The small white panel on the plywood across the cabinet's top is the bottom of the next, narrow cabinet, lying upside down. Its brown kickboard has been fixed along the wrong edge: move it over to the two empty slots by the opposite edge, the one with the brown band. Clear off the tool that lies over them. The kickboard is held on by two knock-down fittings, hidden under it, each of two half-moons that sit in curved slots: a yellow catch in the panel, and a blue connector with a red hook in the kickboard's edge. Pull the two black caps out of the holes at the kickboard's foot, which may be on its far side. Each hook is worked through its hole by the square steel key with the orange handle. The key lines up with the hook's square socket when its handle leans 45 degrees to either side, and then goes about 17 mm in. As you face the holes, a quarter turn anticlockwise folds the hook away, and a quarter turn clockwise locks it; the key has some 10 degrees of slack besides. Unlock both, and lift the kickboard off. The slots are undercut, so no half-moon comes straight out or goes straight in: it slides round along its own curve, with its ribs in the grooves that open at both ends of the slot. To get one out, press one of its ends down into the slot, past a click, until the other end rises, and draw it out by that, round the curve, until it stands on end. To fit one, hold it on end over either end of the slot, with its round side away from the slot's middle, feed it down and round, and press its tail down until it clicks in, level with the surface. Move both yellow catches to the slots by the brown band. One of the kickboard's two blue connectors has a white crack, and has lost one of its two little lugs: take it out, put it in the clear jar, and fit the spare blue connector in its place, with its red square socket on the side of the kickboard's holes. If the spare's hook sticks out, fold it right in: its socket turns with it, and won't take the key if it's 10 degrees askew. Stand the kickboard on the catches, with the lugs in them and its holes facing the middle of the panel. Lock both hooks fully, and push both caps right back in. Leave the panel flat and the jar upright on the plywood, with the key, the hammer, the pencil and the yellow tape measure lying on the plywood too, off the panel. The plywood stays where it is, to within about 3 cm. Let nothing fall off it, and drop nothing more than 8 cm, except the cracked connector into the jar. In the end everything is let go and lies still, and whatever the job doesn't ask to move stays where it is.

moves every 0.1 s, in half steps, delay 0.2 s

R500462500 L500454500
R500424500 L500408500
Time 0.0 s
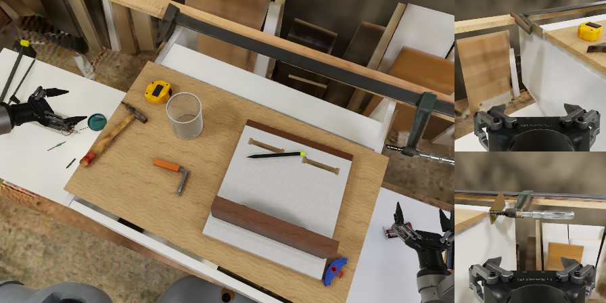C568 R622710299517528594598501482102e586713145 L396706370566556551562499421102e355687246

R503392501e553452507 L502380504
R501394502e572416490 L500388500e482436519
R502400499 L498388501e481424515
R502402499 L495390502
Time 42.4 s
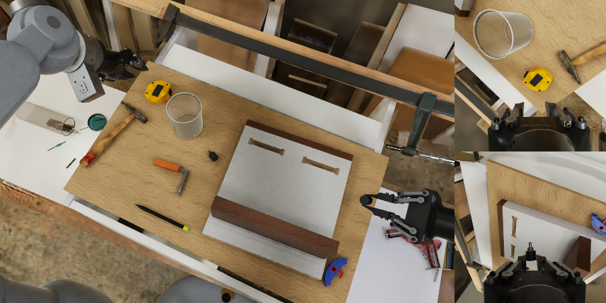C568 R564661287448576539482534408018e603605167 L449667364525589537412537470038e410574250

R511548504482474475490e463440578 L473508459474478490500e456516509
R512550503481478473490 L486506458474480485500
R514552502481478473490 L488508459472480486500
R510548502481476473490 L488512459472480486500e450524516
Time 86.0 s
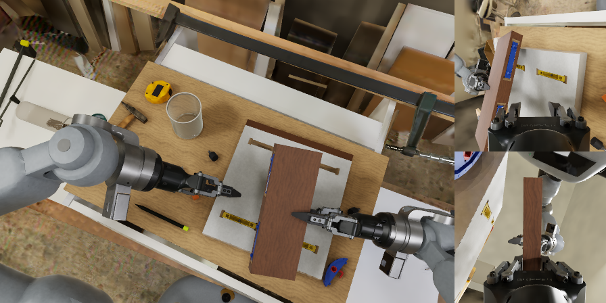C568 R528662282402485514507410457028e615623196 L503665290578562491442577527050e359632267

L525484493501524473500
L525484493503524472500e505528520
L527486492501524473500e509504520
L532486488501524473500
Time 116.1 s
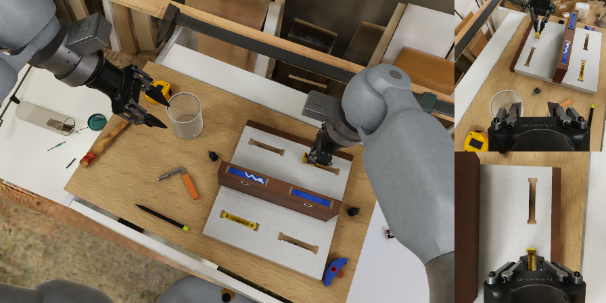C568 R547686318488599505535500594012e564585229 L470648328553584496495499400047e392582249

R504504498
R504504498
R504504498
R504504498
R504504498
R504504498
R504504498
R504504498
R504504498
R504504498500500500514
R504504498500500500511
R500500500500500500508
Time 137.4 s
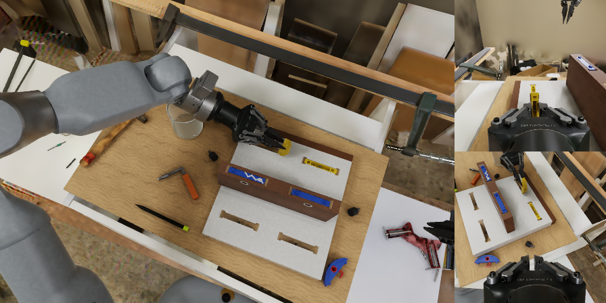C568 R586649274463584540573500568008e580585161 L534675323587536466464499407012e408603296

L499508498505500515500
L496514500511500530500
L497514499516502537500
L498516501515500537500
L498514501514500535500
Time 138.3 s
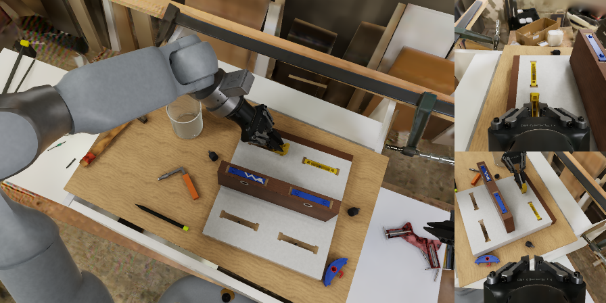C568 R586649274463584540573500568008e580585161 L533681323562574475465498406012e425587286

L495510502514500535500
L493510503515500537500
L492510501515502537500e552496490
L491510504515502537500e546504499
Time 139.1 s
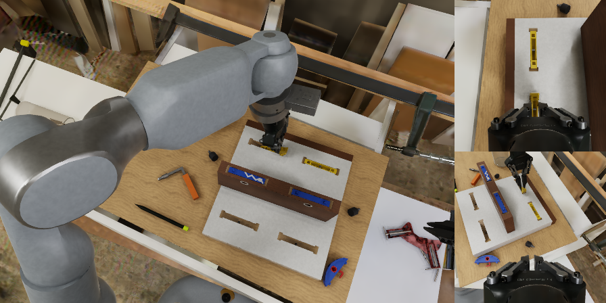C568 R586649274463584540573500568008e580585161 L531686324519598491464499407012e449582277

hold
hold
hold
hold
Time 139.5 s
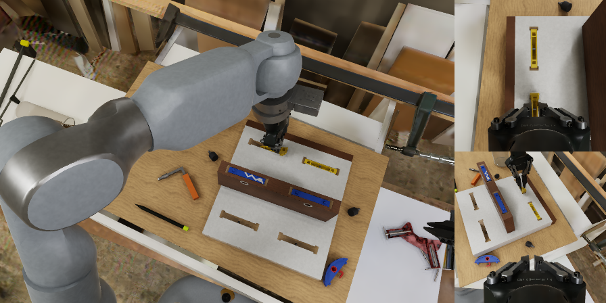C568 R586649274463584540573500568008e580585161 L531686324520598491465498406012e450582277

L497502499501500502514
L497502499501500502510
L501500497500500500508
hold
hold
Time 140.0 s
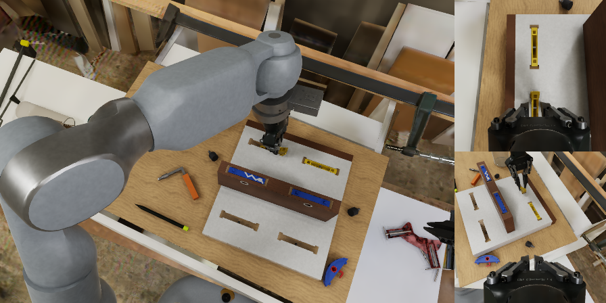C568 R586649274463584540573500568008e580585161 L531686324519598491465498406021e450581277

hold
L498482501
L496462502
L511454504499500494500e475500507
L526458499500500489500e474506516
L530480493499500492487
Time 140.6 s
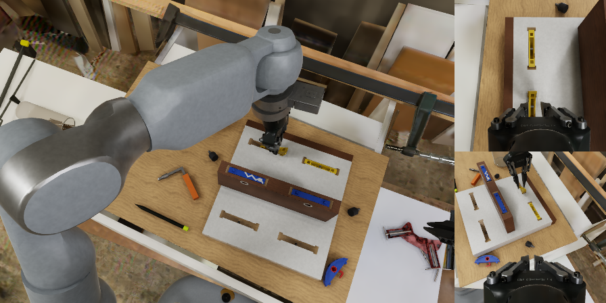C568 R586649274463584540573500568008e580585161 L530681324519598490465498406022e449581276

L529494491499502498487
L516512497500500500491
L506518499e492510517
L495524502e483510521
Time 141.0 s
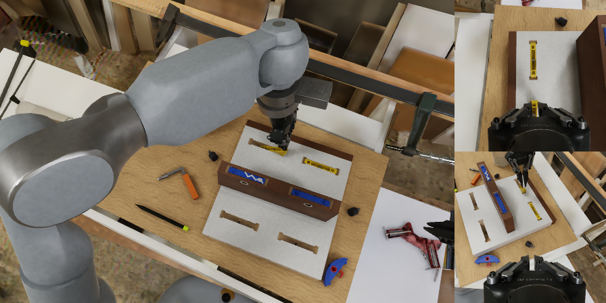C568 R586649274463584540573500568008e580585161 L535679322522597489464498407009e448582278

L492526501
L489526500
L489524500
L489522500
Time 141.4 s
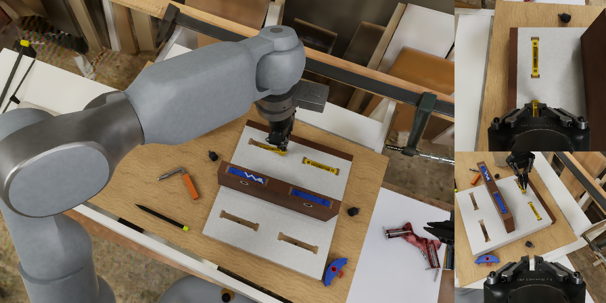C568 R586649274463584540573500568008e580585161 L534683324523597490465499406009e446583281

L491520500
L493516499
L496516500
L496514500
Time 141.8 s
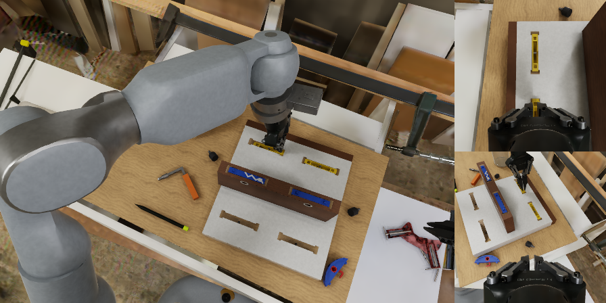C568 R586649274463584540573500568008e580585161 L532685324523597490465499406008e445584282

L497512499
L491480500
L486450502
L491456504
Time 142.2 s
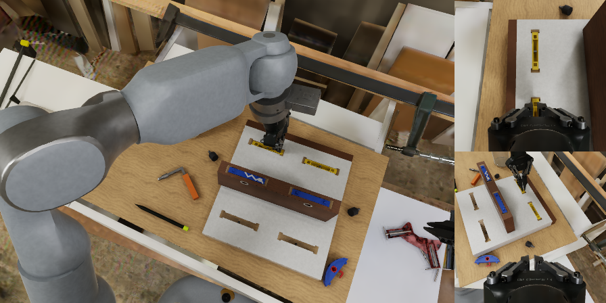C568 R586649274463584540573500568008e580585161 L531685324522597490465498406008e444584281

L500480511
L500500504
hold
hold
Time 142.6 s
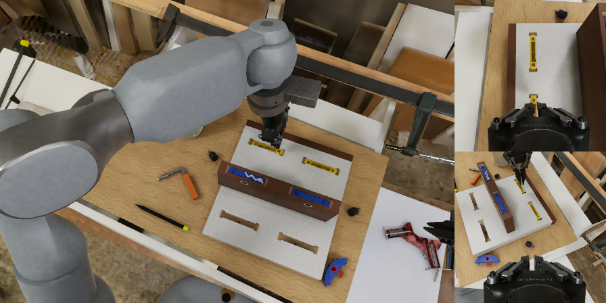C568 R586649274463584540573500568008e580585161 L530680324523597490465498406008e444583280

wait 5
L505512498
L513524494
L514528492
L511526491
L504518494
L500514496
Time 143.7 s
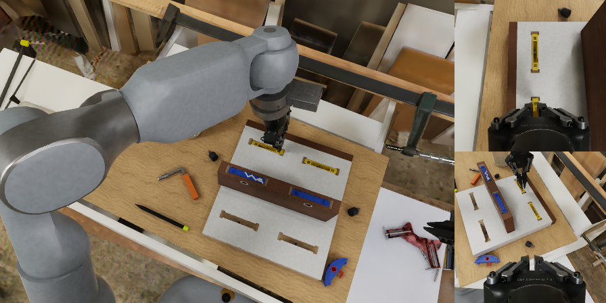C568 R586649274463584540573500568008e580585161 L532684324523597490465499406008e445584281

L498510496
L499510498
L498508496
L500506496
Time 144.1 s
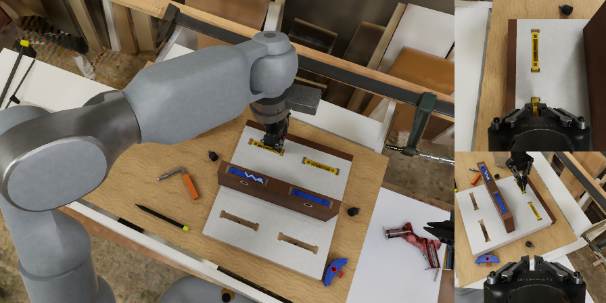C568 R586649274463584540573500568008e580585161 L532686324523597490465499406008e445584282

L493478499
L487448501
L494452507
L501480506
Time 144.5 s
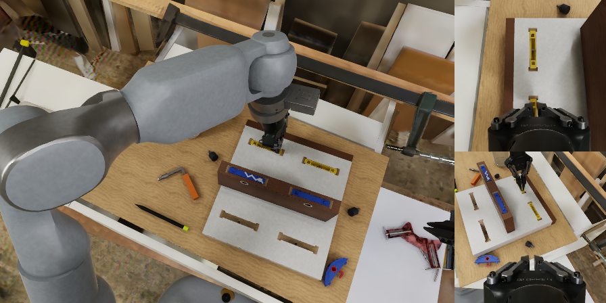C568 R586649274463584540573500568008e580585161 L530682324522597489465497407008e444584281

hold
hold
hold
L476474486499500498492
L454446475498500496492
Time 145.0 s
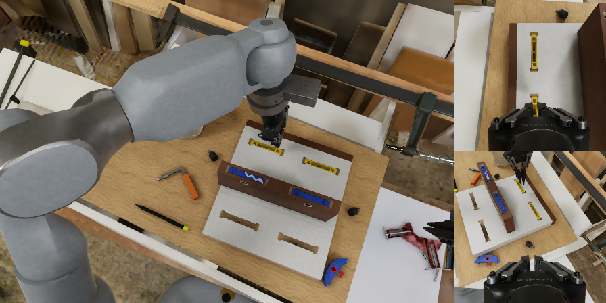C568 R586649274463584540573500568008e580585161 L530680325523597490465498406008e441582279

L445442470
L445460465498500496500
L445470461498500495500
L445468461498500495500
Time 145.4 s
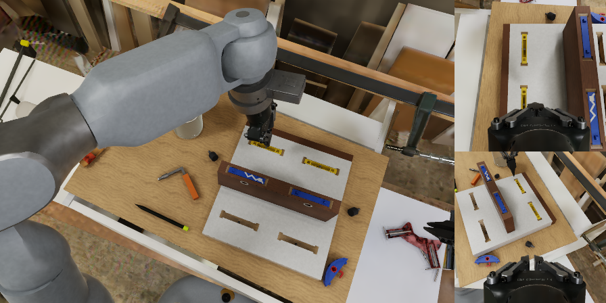C568 R586649274463584540573500568008e580585161 L521670319525596489465498406000e432578273

L445468461498500496500e449482444
L450472466498500496500e459482442
L466482478
L473486479499500498500
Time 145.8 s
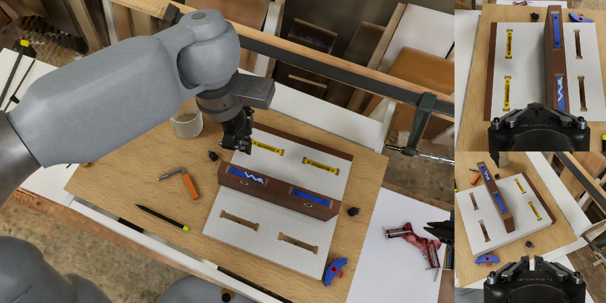C568 R586649274463584540573500568008e580585161 L510663312529595488465498406000e420576266

L476484480498500496500
L475482483
L478488486e492492467
L484490488e501490467
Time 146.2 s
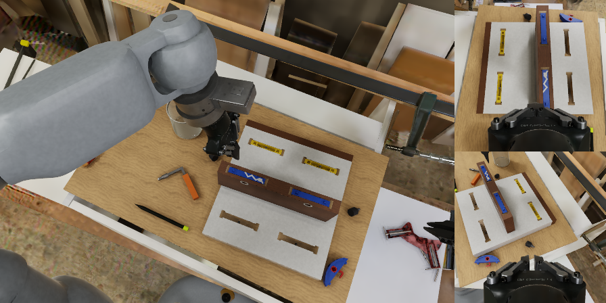C568 R586649274463584540573500568008e580585161 L505661309531594487466498406000e415575260

L487492490
L490494492499498498500
L489492490
L488492492
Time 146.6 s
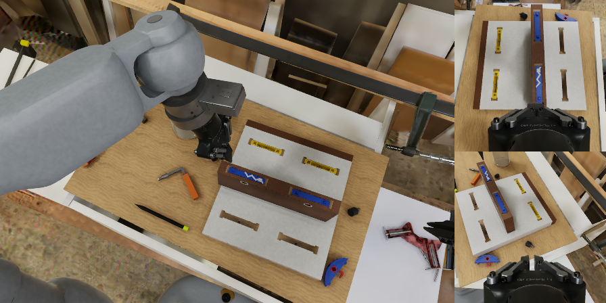C568 R586649274463584540573500568008e580585161 L502659307531594487466498406000e414574256

L490492492
L494496496e502496486
Le506496489
hold
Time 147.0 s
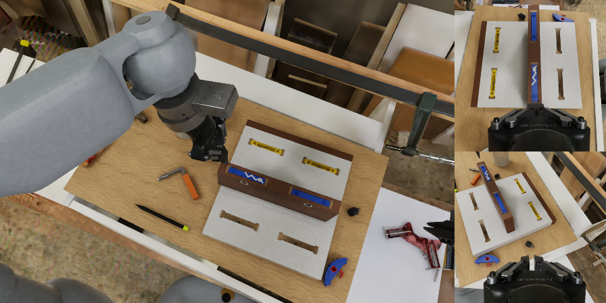C568 R586649274463584540573500568008e580585161 L500658306532594487466498406000e412574254

hold
hold
L506516495
L515532493
L512536492
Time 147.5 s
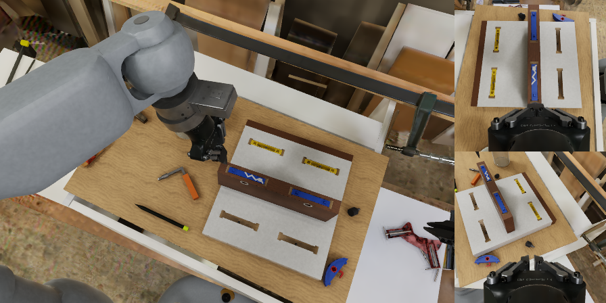C568 R586649274463584540573500568008e580585161 L500658306532594487467499406000e412574253

L506528495
L507520497
L511518495
L515516493
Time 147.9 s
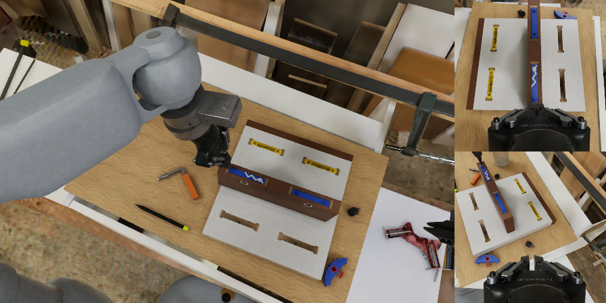C568 R586649274463584540573500568008e580585161 L502664305532594487467498406000e414574255

L518516492
L518508492
L520506491
L523502492
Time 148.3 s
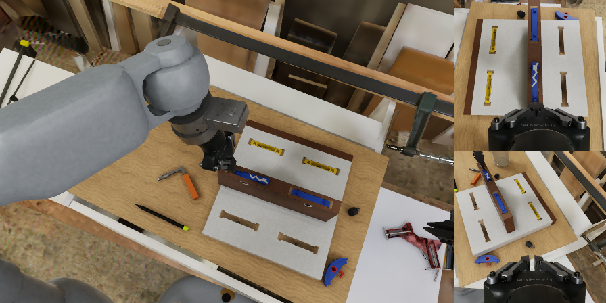C568 R586649274463584540573500568008e580585161 L505666304531594487466498406000e415573256

L523502492
L510476498499500498527
L495452504499500498527
L497428508502500499522
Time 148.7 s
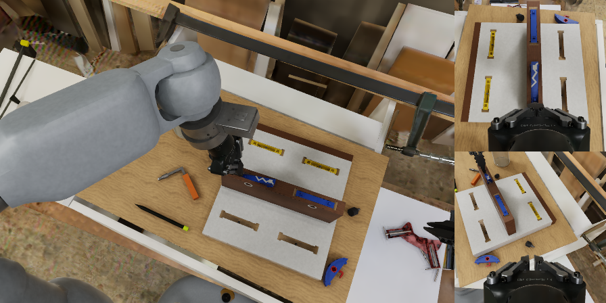C568 R586649274463584540573500568008e580585161 L508666302531594486466497406004e418573255

L506416508504500498519
L507448506504500498506
L505480506
hold
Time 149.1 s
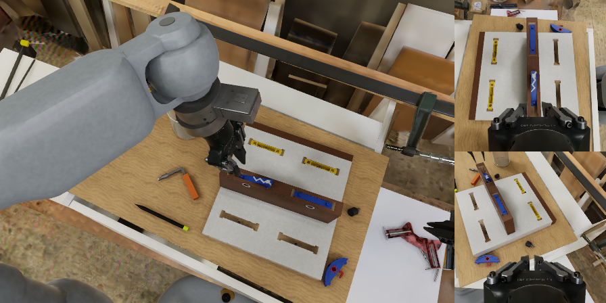C568 R586649274463584540573500568008e580585161 L508653302532594487466498406026e418572253

hold
L517508494504498509500
L535516486506498519500
L546518480507502521500
L539516485506500517500
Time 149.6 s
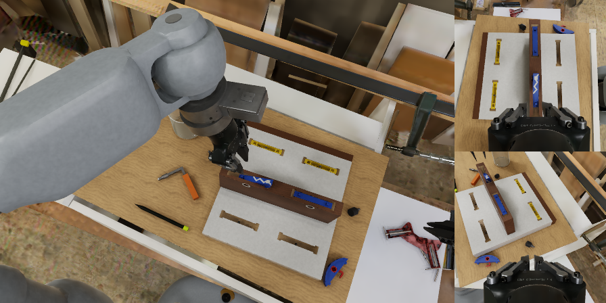C568 R586649274463584540573500568008e580585161 L511654301526596489467498406026e423571251

L528510490505500511500
L518514492502500505500e517502510
L511516495e505504515
L507520497501500502500
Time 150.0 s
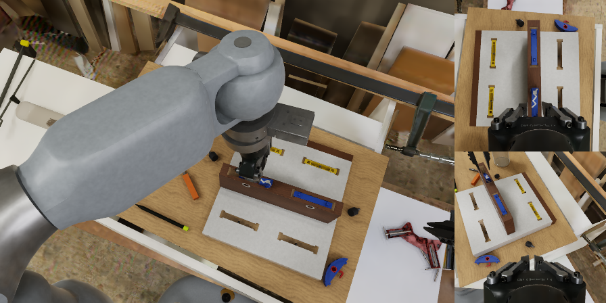C568 R586649274463584540573500568008e580585161 L517657299517598493467499406026e434570250

L507516497
L505512496
L503512497
L504514498
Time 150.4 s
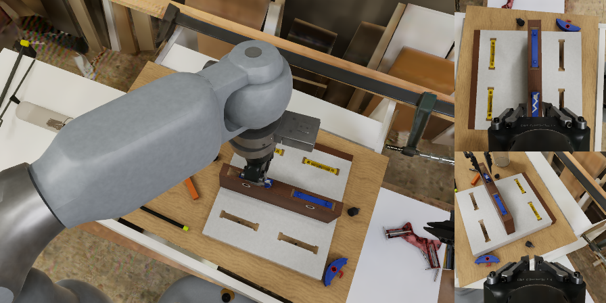C568 R586649274463584540573500568008e580585161 L518660298516598493467499406026e435570251

L502516499
L501512497
L501506497499500503474
L502502499501500502474
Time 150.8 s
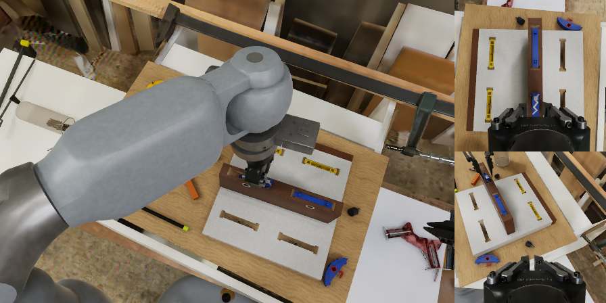C568 R586649274463584540573500568008e580585161 L518663298516598493467499406026e435570252

L503500501500500500483e495502509
L502500499500500500489e493502510
L502500499500500500489
L500500500500502500489
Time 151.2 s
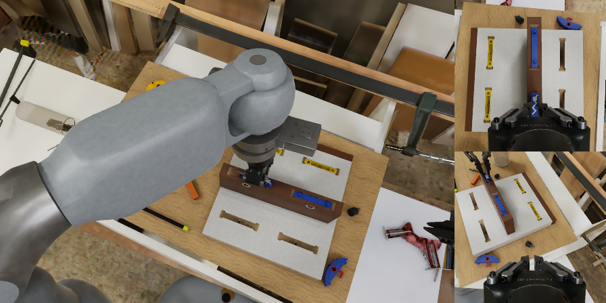C568 R586649274463584540573500568008e580585161 L518663298515599493467498405011e435570252

hold
hold
hold
hold
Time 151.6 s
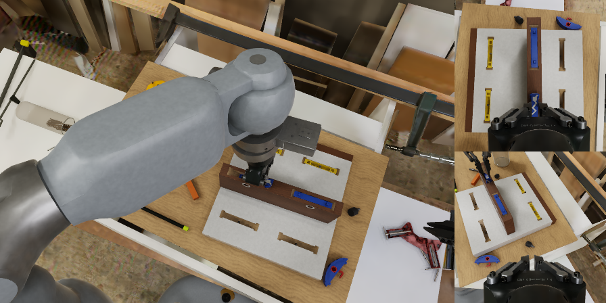C568 R586649274463584540573500568008e580585161 L519663298515599493467498406011e434570253

R491512495501484497534 L504494498495500485490
R483522492499468494534 L508490499489500470490
R478528490499464494524 L505488498485500463490
R479528492499464494507 L503488497486500465490
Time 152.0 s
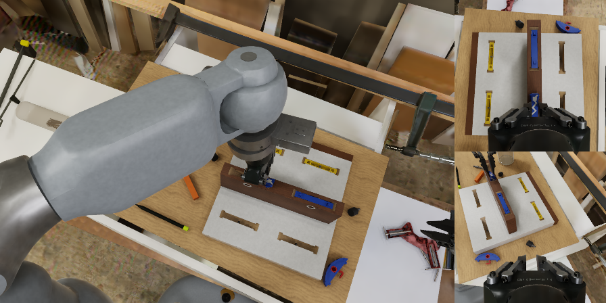C568 R584651273461585536565498576035e581585163 L520662298526596489466498406012e428572255

R478528490499462494500 L502486495486500465490e429518508
R476528491499462492500 L502486495486500465490e434520505
R477528493500464491500e502494528 L499488498488498464490
R476528491499462494500 L501488497486498465490
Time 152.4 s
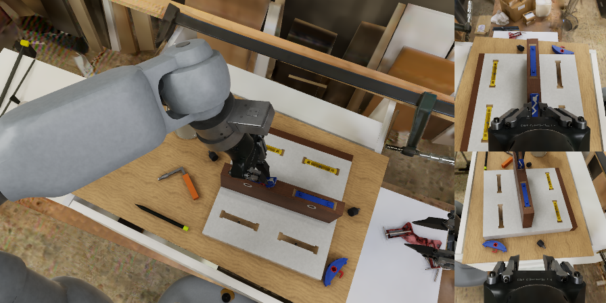C568 R580656271458587525543495590042e585586167 L521659298549585480466498406012e412576261

R477530488499462492500 L500486496486500465490
R479530492499464492500 L501484497487500462490
R476528491499462492500 L499486498485500463490
R475528489499462492500e489486534 L498486496485500463490
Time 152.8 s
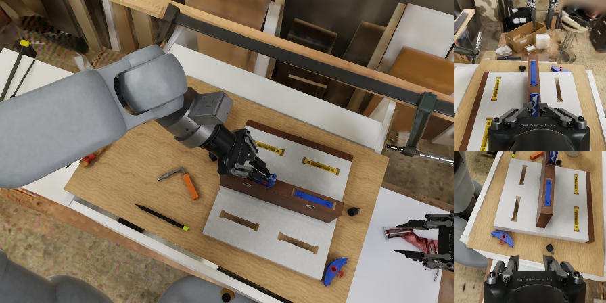C568 R576662269458590514518493598042e585586172 L521656298570567474466499406012e397585266

R475528489499462492500e482482532 L498486496485500463490
R480530489499464492500 L497486497486500465490
R480532489499464492500 L503478497490500474490
R476530491499462492500 L508468494492500482490
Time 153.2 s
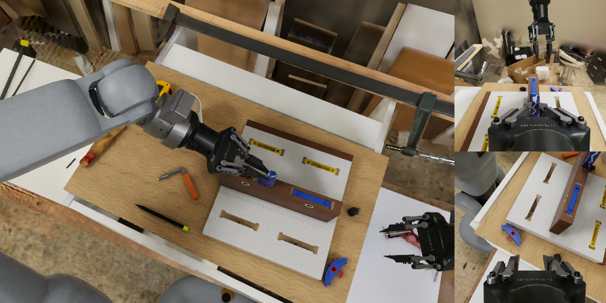C568 R572667267461592503490493599042e584584178 L521653298584543468465499406012e385595271

R476526491499464494500e484488529 L489460514496494491490
R479524492499468494500e485488524 L464464536499490498490
R486520493498478495500 L462470541503490501490
R486518493498478496500 L461478544501490502490
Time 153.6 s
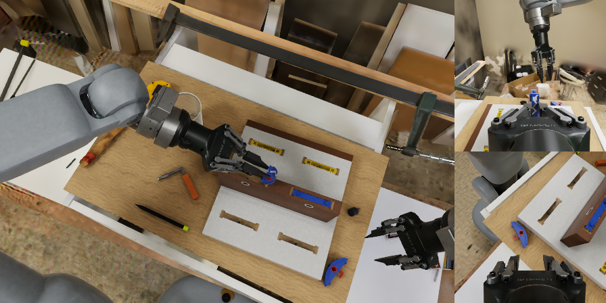C568 R568673265466594494466494594042e584583182 L518646300588536470469498405012e379601271

R486518493500476496500 L454482549501488502490
R484518494500476496500 L449482558500486500490
R488512497498484496500 L468488536500490500490
R488512497498484496500 L466496537500490500490
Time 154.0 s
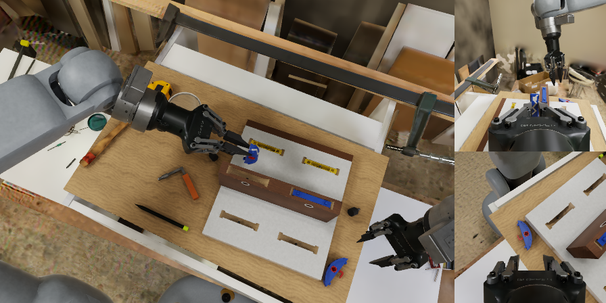C568 R566676264470595489451495587042e583583185 L509643310590538477476498403012e375603266

R487516495500478496500e513508510 L456500544501488502490
R483520492500476496500e517512510 L446500555501486502490
R487512495499484498500 L465496535503490501490
R487512495499484498500 L466504537500490500490
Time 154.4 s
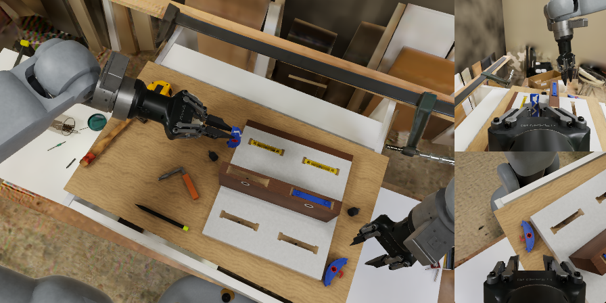C568 R564679263475596485440497580042e584583187 L501643318591539484484498401012e371606264

R489516494500478496500 L456512544500488500490
R483520492499476494500 L448516554501486502490
R489512494498484496500e515510509 L467506534501492502490e498498490
R494506496499494498500e520514504 L467508534500492500490
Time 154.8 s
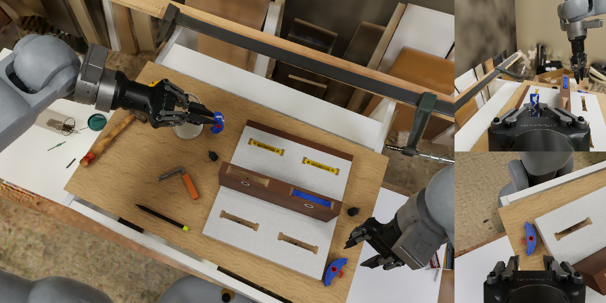C568 R562682262480596482430499571042e585584189 L493645327591540492492499400012e368608261

R497502499 L458518543500488500490
L452522550501486502490
L467512534501492502490
L473510527500494500490
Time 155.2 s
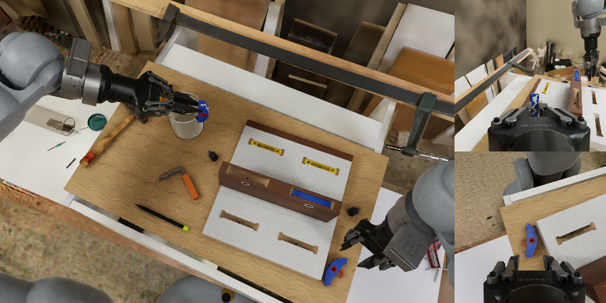C568 R561682262482596481428500569042e587586190 L485648335591541498499498400012e367609260

L474512525500494500490
Re512508501 L474514525500492500490
Re512508501 L480508520
L483508516500496500490
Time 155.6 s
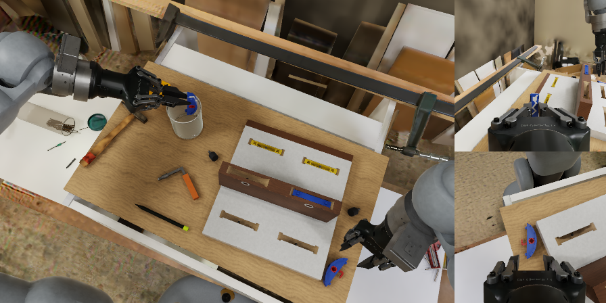C568 R561682262482596481428500569042e587586190 L480650340591541503504498400012e366610260

L487506515
L490506511500498500490
L490504511500496500490
L489506509
